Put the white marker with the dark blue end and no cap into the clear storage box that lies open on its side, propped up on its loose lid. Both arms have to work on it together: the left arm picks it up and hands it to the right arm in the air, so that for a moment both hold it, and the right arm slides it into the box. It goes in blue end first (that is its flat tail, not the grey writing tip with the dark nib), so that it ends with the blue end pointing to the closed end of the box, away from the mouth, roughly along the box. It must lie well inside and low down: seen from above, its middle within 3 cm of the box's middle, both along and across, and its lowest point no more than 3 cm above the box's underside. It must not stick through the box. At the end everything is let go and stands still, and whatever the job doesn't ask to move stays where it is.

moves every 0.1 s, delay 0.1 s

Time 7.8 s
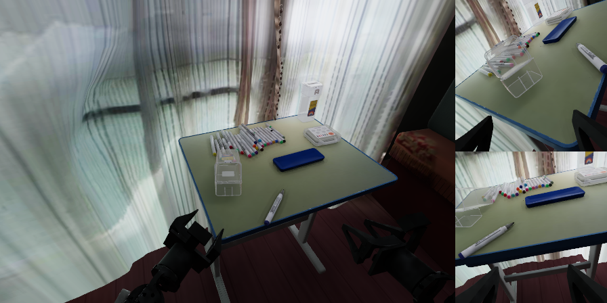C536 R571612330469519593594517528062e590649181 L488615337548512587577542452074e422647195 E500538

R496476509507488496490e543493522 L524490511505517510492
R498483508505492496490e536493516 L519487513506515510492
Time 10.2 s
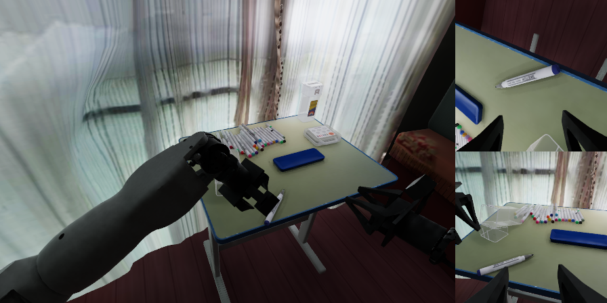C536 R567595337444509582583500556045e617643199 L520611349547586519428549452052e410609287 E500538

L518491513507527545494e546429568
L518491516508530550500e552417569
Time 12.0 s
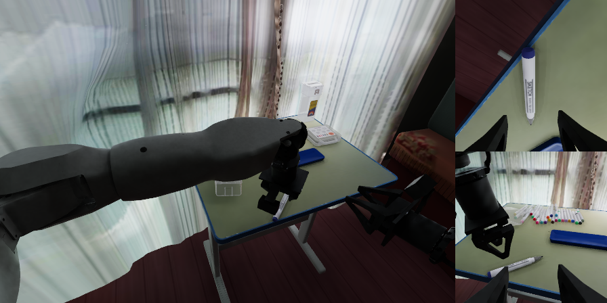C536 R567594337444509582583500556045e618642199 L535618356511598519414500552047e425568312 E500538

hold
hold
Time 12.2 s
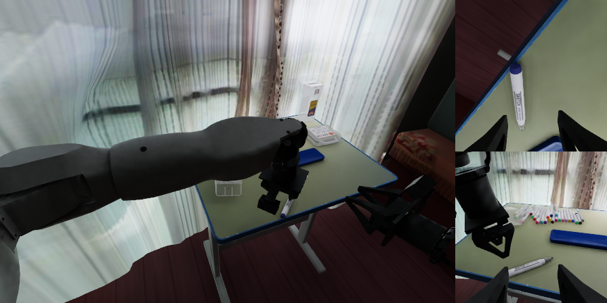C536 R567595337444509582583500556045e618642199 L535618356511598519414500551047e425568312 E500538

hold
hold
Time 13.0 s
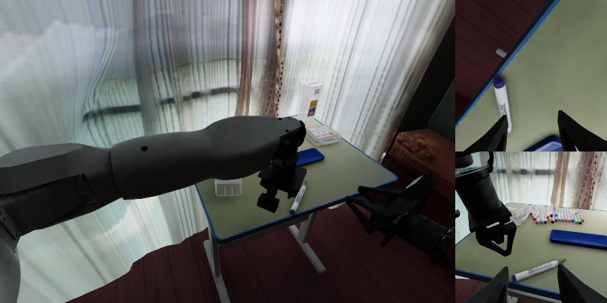C536 R567595337444509582583500556045e618642199 L535618359511597519413500550047e427568313 E500538

L529510510502502499495e525496508
L529511511502502499495
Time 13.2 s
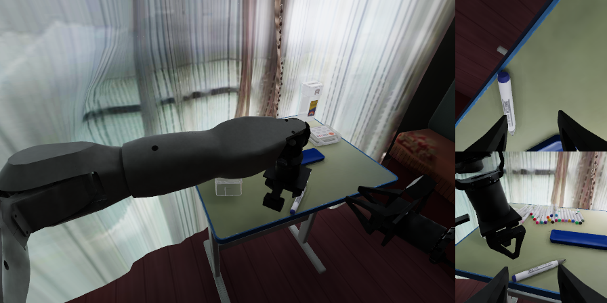C536 R567595337444509582583500556045e618642199 L540622360511597519414500551045e431568314 E500538

L528510512502501499495
L525515509501501499500
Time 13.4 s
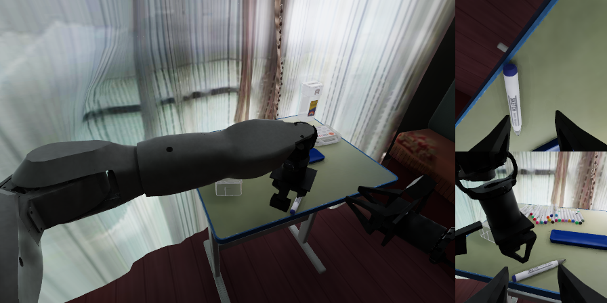C536 R567595337444509582583500556045e618642199 L546622364513597522414500551041e436568315 E500538

L519520503
L514522500e513505502
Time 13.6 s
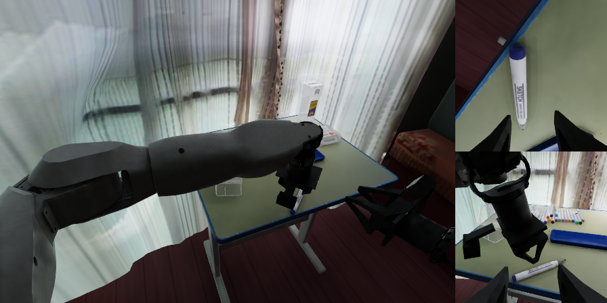C536 R567595337444509582583500556045e618642199 L549625365513596523414500551040e440570316 E500538

L508517499e507501501
L503511501
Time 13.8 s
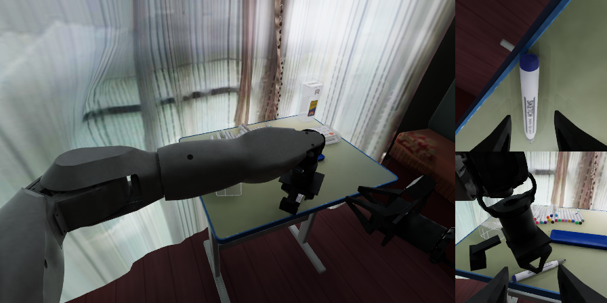C536 R567595337444509582583500556045e618642199 L550630364513597521415500552040e441571316 E500538

L502504502
L502505500
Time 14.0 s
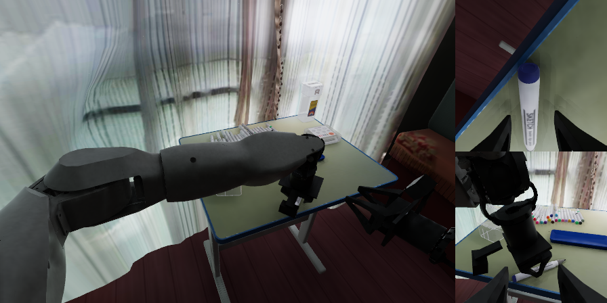C536 R567595337444509582583500556045e618642199 L550632365513597522415500552040e442571316 E500538

L502505498
L502506498
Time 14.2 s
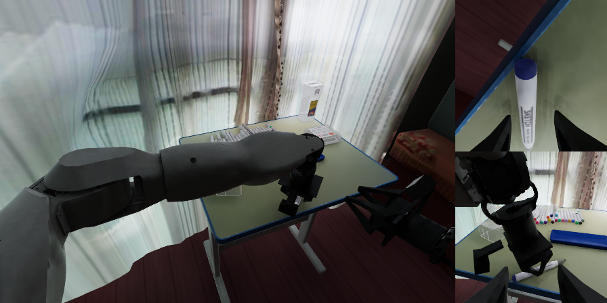C536 R567595337444509582583500556045e618642199 L550632366513597522414500552040e442572316 E500538

L502505498
L502505498
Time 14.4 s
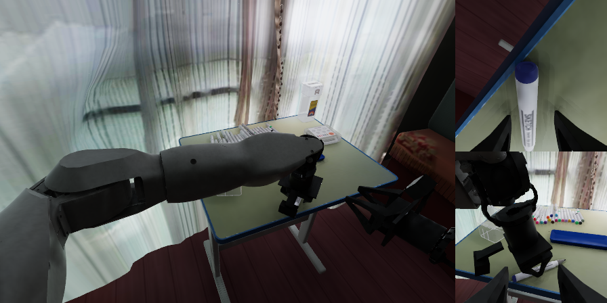C536 R567595337444509582583500556045e618642199 L550633366513597522414500552040e442572316 E500538

L502503498501500500460
L503502498501500500460
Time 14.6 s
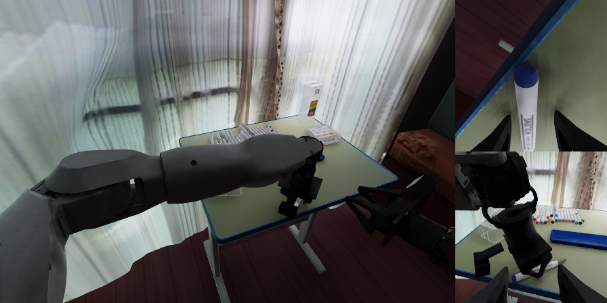C536 R567595337444509582583500556045e618642199 L550633366513596523414499551025e442573316 E500538

L503502497500501499475
L502502497499501500488
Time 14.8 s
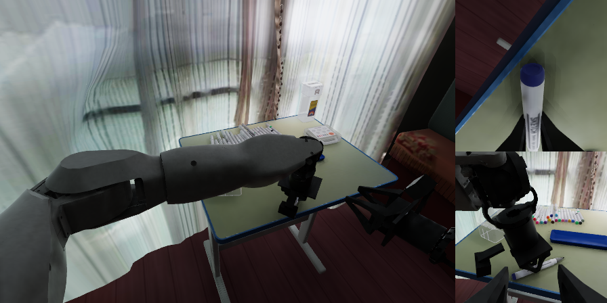C536 R567595337444509582583500556045e618642199 L551633366513596524414499551013e442573316 E500538

L501502497499501500488e501497501
L501502497499500500488
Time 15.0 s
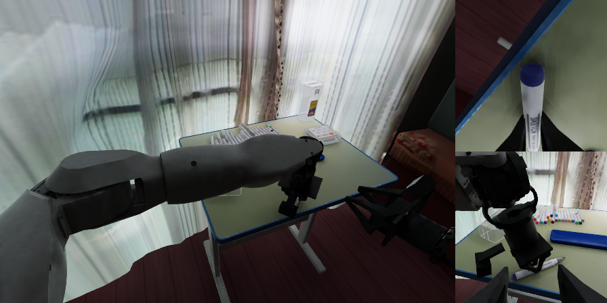C536 R567595337444509582583500556045e618642199 L551633366514596523414500551013e442572316 E500538

L501501498
L501502498
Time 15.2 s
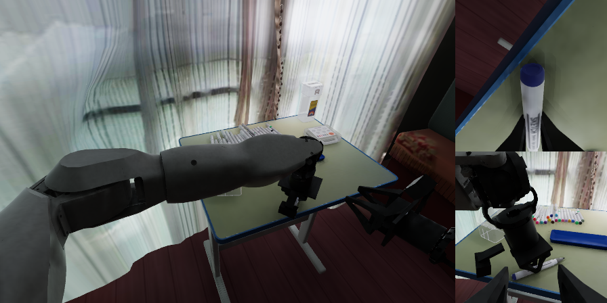C536 R567595337444509582583500556045e618642199 L551633366513596523414500551013e442572316 E500538

L501501498
L501501498
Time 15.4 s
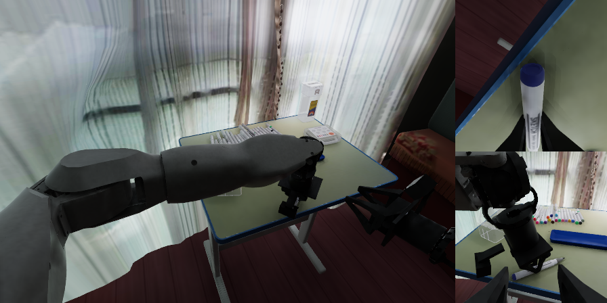C536 R567595337444509582583500556045e618642199 L551633366513596523414499551013e442572316 E500538

L501501499
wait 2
L501501498
L500494499
L500488499
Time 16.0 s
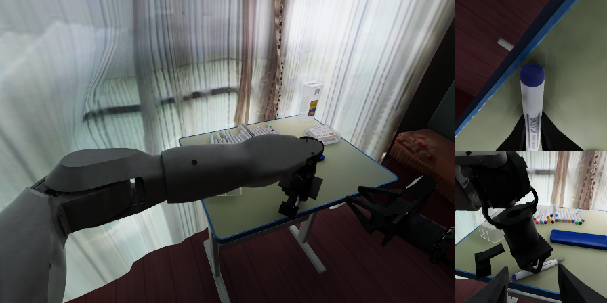C536 R567595337444509582583500556045e618642199 L551633366514596523414500551013e442572316 E500538

L498475500496498498490
L495463503493496497490
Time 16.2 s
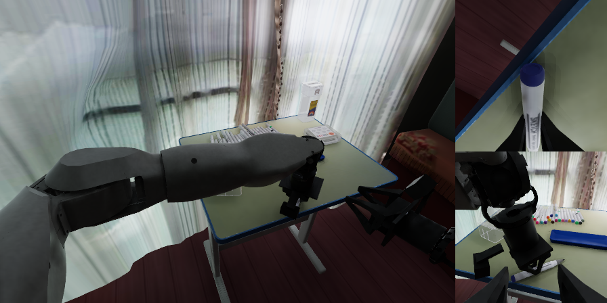C536 R567595337444509582583500556045e618642199 L551633364514597520414502551013e442571316 E500538

L492456505486490495490
L487454508482485493490
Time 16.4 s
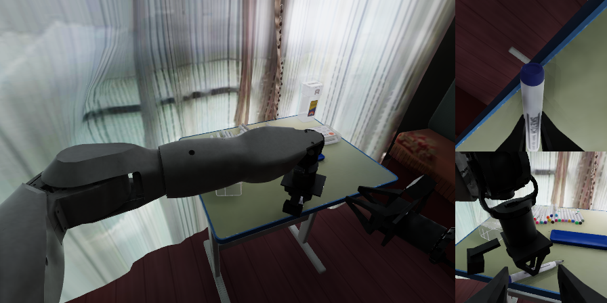C536 R567595337444509582583500556045e618642199 L552627361516598510413510548013e441568316 E500538

L484459510478481492490
L482465508476479492490
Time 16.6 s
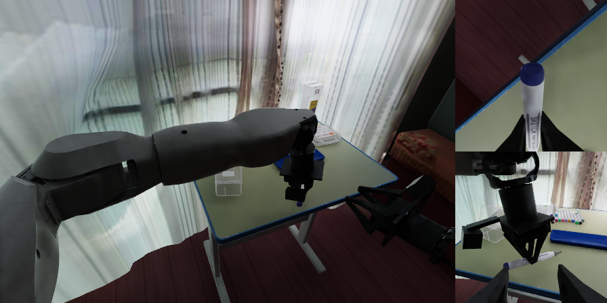C536 R567595337444509582583500556045e618642199 L550617360523597493408524532013e440564317 E500538

R499500499501499500500 L482467507474478492490
R498500500 L483468506474479491490
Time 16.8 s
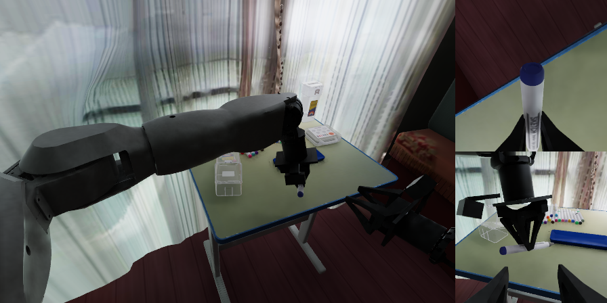C536 R567594337444509582583500556045e618642199 L548611360531592478407534512013e437562317 E500538

R493501500501499501500 L482469506474479491490e483506495
R487500500502498502500 L482469506473479491490e481509494
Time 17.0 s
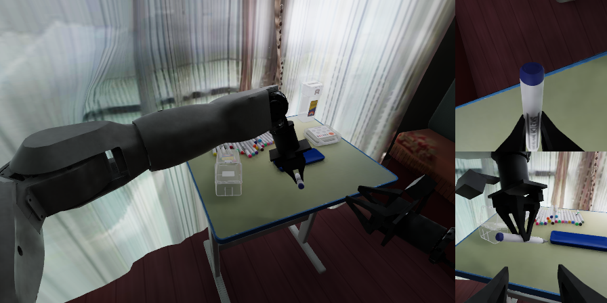C536 R566595337443508582582500557045e618642198 L546605360541584466409541492013e435562316 E500538

R479498500505498504500 L480475503472478491490
R474498500506498505500 L477481503473478493490
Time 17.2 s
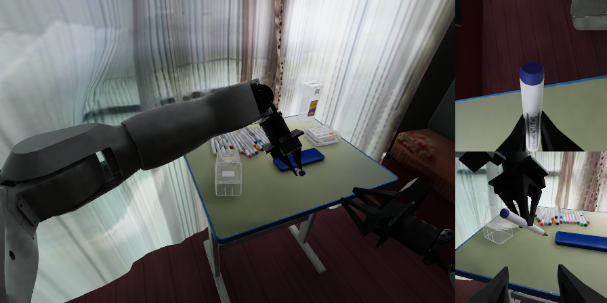C536 R563595336442505581581500558045e617643198 L544599360553573456415543470013e431565315 E500538

R470498500507498506500 L472483501474478493490
R470497501507497506500 L470484500474478493490
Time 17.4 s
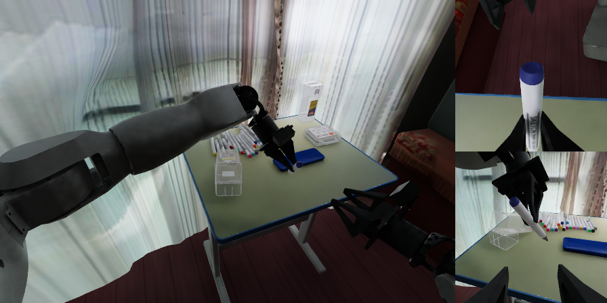C536 R556595336440500580580501560045e613644198 L540596360563561452424539449013e425567312 E500538

R471497501507498506500 L469485499473477493490
R471497501507498505500 L469487499473477493490
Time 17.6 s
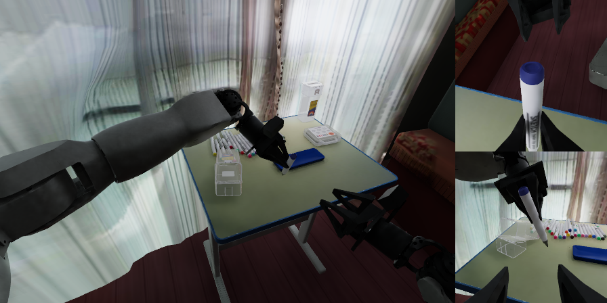C536 R550595336439494579579501562045e610646198 L536592359574547452435532431013e418571309 E500538

R470497501507498506500 L468488498474477493490
R470497501507497506500 L468487497474478493490
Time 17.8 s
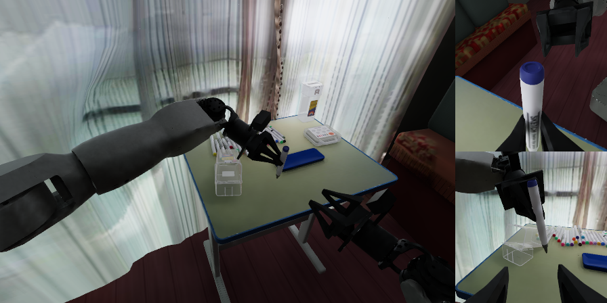C536 R544595336437488577578501563045e606648199 L531589359584533457450520416013e409574304 E500538

R471496502507497506500 L468487496473478493490
R470496501507498505500 L468488497473478493490
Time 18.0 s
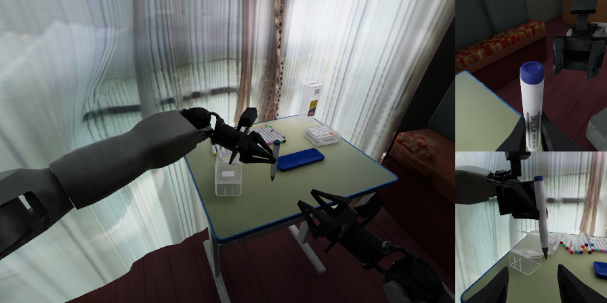C536 R538595336436482575576501565045e602649200 L526586358592521466465504407013e401578298 E500538

R470496501507498505500 L468491496473478494490e460521459
R469496501507497506500 L468494496473478495490e462520457
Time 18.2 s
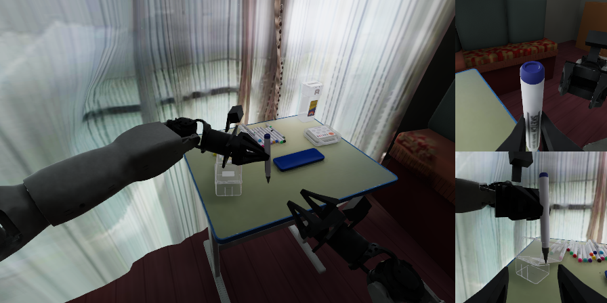C536 R532595336436477573575501566045e599650201 L521584358597511478479488403013e394581291 E500538

R471497502507497506500 L469496496471477495490
R470497502507498506500 L468501493471479496490
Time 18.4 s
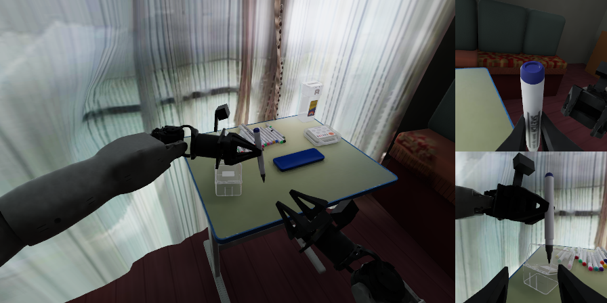C536 R526595336436471571574501567045e595652202 L517582358600503493494468406013e387584283 E500538

R470497501507498506500 L468502495472479497490
R471496501506497506500 L469496496473479496490
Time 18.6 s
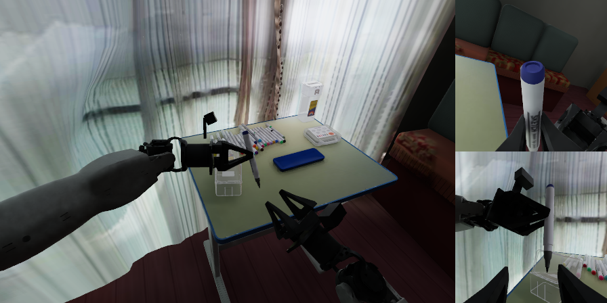C536 R522595336436467569573500568045e592653203 L512583358600501505505452412013e382586277 E500538

R477496502505498504500 L470496495473479496490e473501460
R482496501505499503500 L471495496473479496490e476499462
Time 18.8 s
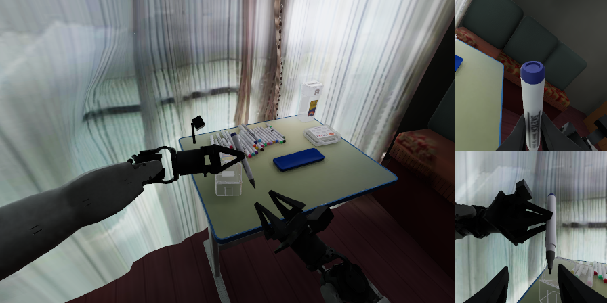C536 R515595336436461566571501570045e587654204 L506582358597501524518432429013e376586268 E500538

R490496501503499502500 L472497495474479496490
R495497501 L475501493475481497490
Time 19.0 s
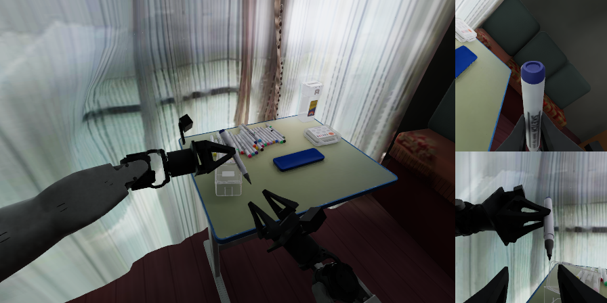C536 R513595336436459565571500570045e586654205 L502581358594503535524422443013e373586263 E500538

R498497501 L479497496483486498490
R499498501 L484491499489490498490e493500485
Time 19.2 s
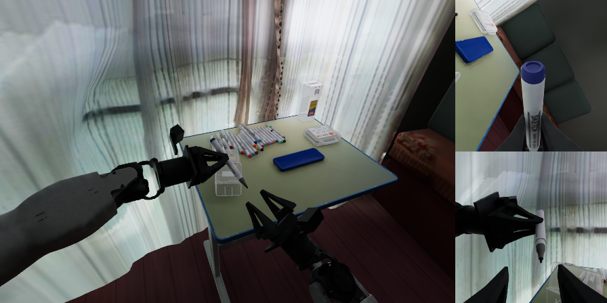C536 R513595336436459565571500570045e585654205 L497585356588510546529411465013e369584257 E500538

R499498501 L491490501496494499490e498506491
R499498500 L497496499499497499490
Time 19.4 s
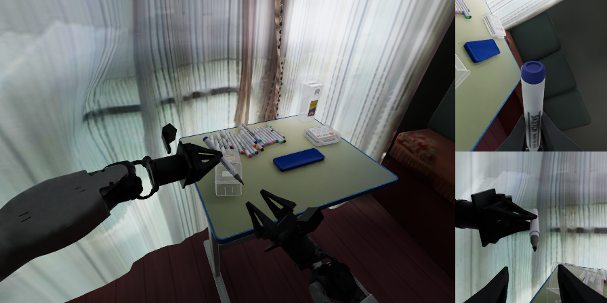C536 R513595336436459565571500570045e585654205 L494580358585510551529410469013e368584256 E500538

R500498500 L500504497
L500497500
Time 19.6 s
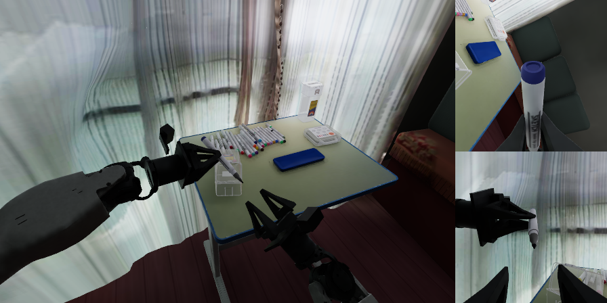C536 R513595336436459565571500571045e585654205 L494583357585512551530409471013e368585255 E500538

L499492501
L499491502
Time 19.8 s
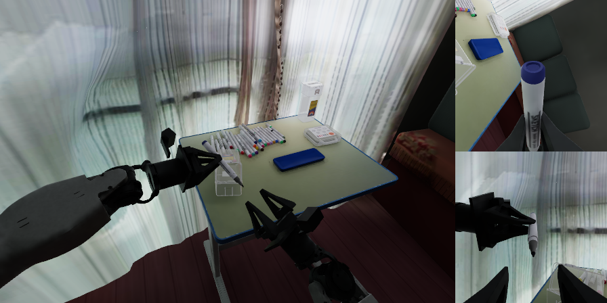C536 R513595336436459565571500571045e585654205 L494584357585512551530409472013e368585255 E500538

L499493501
L499496500
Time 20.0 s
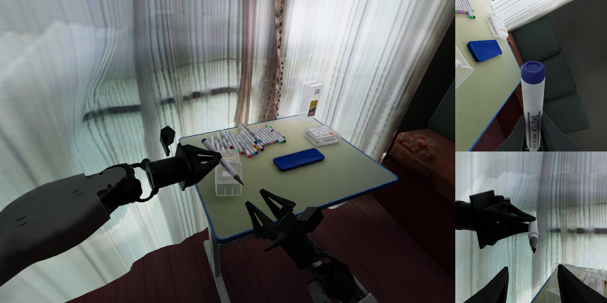C536 R513595336436459564571500571045e585654205 L494583357585512551530409471013e368585255 E500538

hold
hold
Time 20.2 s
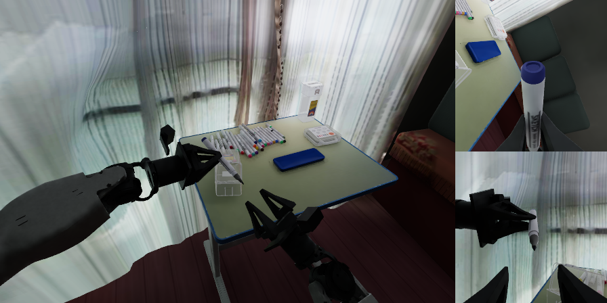C536 R513595336436459564571500571045e585654205 L494582357585511551530409470013e368585255 E500538

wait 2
R496497504
R492495508
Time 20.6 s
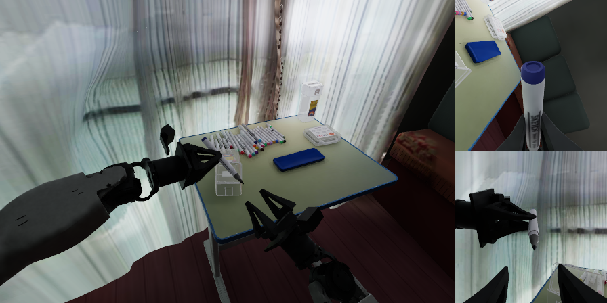C536 R512594336436458564571500571045e584654206 L494582357585511551530409470013e368585255 E500538

R483489518501500500495
R476485525501500500495 Le503510498
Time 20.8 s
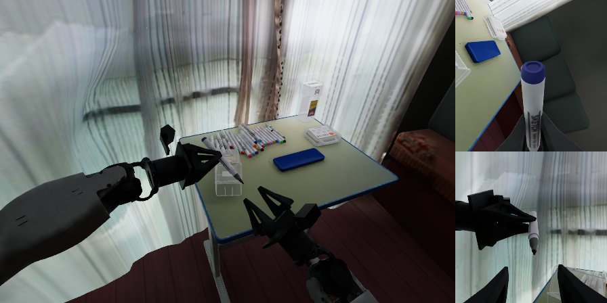C536 R510593339435458564571500571043e582655210 L494582357585511551530409470013e368585255 E500538

R476483527500500500494 Le504512498
R480482524 L501504499
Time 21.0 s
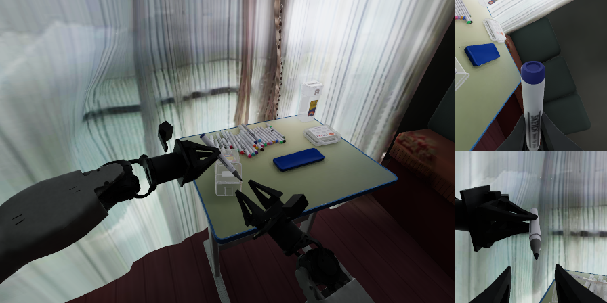C536 R504590344435458564570500571039e578655216 L493578358585509552530410468013e368586254 E500538

R485487518 L504511498
R488492514
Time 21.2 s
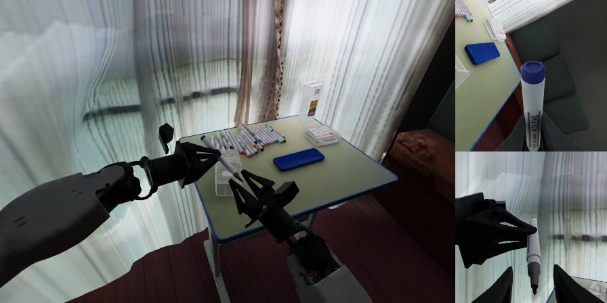C536 R501587348435458564570499571037e575655221 L494584356585512551530409471013e369587254 E500538

R493495508 L498493502e505512498
R496499505 L499496501e505514497
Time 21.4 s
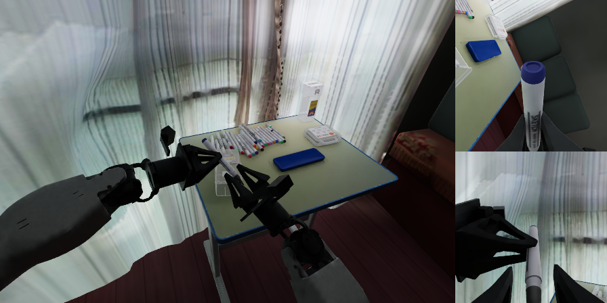C536 R500586349435458564570500571037e574655223 L494580357585511552530410469013e369589254 E500538

R498500502500501500463 L501505499
R499502502500501500463 L502511498
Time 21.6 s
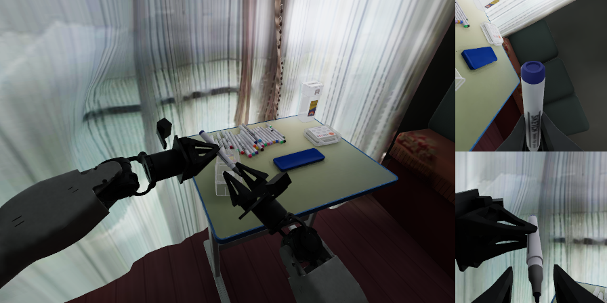C536 R500585350436458564570499571030e573655224 L494580357585510552530410469013e370590254 E500538

R499502501500500500478 L499498501
R500501500500500500489 L498493502
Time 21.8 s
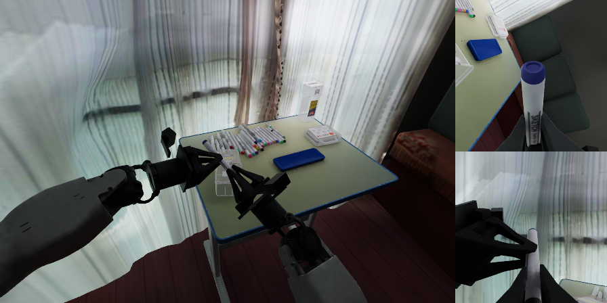C536 R499586350436458564571500571012e573655224 L495584356585512551530409471013e370591254 E500538

R500501500499500500489 L498494502
R500502500499500500489 L499497501
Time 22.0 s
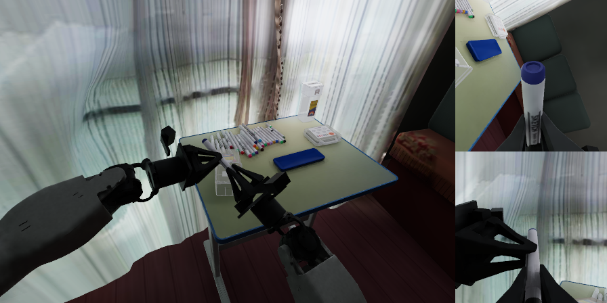C536 R499585350436457564571499571012e573655224 L495583356585512551530409470013e370591254 E500538

L499498501
R501502500
